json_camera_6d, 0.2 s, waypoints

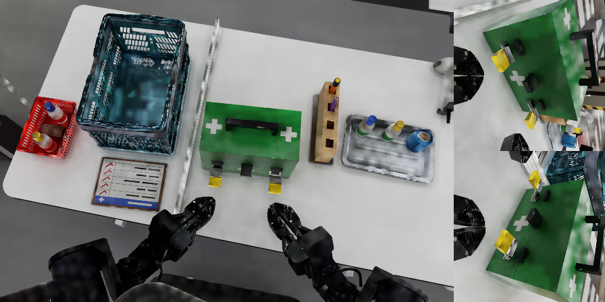R 113 139 861, -41 -55 72, 88 -45 15, 0. L -41 123 860, 58 -44 68, 75 63 -23, 0. Camera 913, 0 -33 -94
{"right": {"position": [0.113, 0.139, 0.861], "rotation": [-0.242, -0.700, -0.672, 0.879, -0.451, 0.153], "gripper": 0.000}, "left": {"position": [-0.041, 0.123, 0.860], "rotation": [0.327, -0.639, -0.696, 0.745, 0.627, -0.226], "gripper": 0.000}}

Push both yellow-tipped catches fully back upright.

{"right": {"position": [0.113, 0.138, 0.861], "rotation": [-0.243, -0.700, -0.671, 0.880, -0.451, 0.151], "gripper": 0.000}, "left": {"position": [-0.045, 0.123, 0.869], "rotation": [0.329, -0.641, -0.694, 0.749, 0.625, -0.222], "gripper": 0.000}}
